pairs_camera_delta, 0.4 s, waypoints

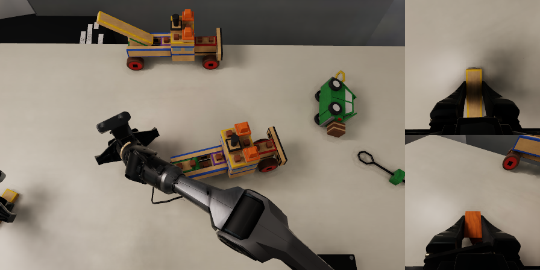R -211 10 918, -37 -23 90, 87 -44 24, 29. L -494 171 855, 8 22 97, 91 37 -16, 31. Camera 865, 1 -43 -90

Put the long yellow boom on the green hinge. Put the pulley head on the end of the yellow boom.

R: position x=+37 y=-24 z=-88 rotation rx=-7.1 ry=-0.5 rz=+3.3 grip=-12 | L: position x=+22 y=-35 z=-21 rotation rx=+0.6 ry=-0.3 rz=-5.0 grip=-12
